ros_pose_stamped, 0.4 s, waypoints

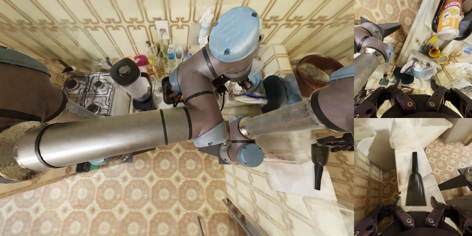R 38 -826 244, -35 8 -93, 23 97 0, 88. L 325 -277 461, 29 -55 -78, 88 47 0, 87. Camera 52 -18 833, 25 1 -97, 1 -100 -1
right_pose: {position: {x: 0.0379, y: -0.8257, z: 0.2440}, orientation: {x: -0.111, y: -0.977, z: -0.021, w: 0.180}}
right_gripper: {position: 0.0876}
left_pose: {position: {x: 0.3246, y: -0.2771, z: 0.4610}, orientation: {x: 0.487, y: 0.808, z: -0.169, w: 0.284}}
left_gripper: {position: 0.0868}

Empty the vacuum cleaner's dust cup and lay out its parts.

right_pose: {position: {x: 0.0509, y: -0.8286, z: 0.2796}, orientation: {x: -0.111, y: -0.978, z: -0.020, w: 0.178}}
right_gripper: {position: 0.0875}
left_pose: {position: {x: 0.3248, y: -0.2770, z: 0.4608}, orientation: {x: 0.488, y: 0.809, z: -0.166, w: 0.282}}
left_gripper: {position: 0.0874}
